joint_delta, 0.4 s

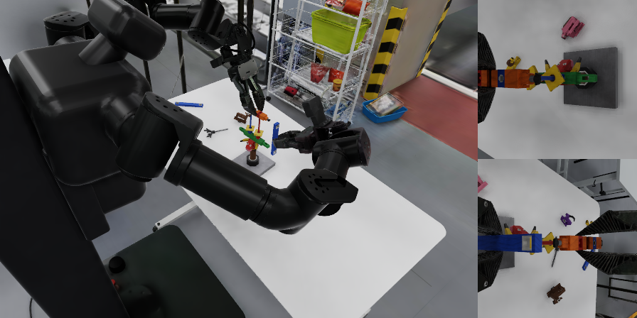R joints -58 -48 67 -81 -39 3 66, 473 -80 190, -11 85 -51, 99 13 0, 18. L joints -85 39 -75 -108 -128 -66 39, 462 13 253, 6 -51 -86, 99 12 -1, 18. Camera -163 -689 924, 45 57 -69, 79 -61 1

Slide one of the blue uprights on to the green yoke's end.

R517506472478506527490482 L500500500500500500500482
